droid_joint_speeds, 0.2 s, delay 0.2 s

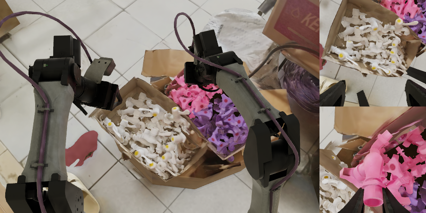R joints 16 121 102 -46 -4 15, 487 -77 493, 40 18 -90, 6 -98 -17, 18. L joints 2 98 98 -78 23 17, 354 178 603, 21 -39 -90, -34 -89 30, 63. Camera 10 50 1299, 42 -2 -91, -2 -100 1

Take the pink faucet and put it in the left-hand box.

[0.04, -0.32, -0.50, 0.28, -0.40, -0.15, 1.00, -0.12, 0.51, 0.43, -0.15, 0.27, 0.19, 0.38]
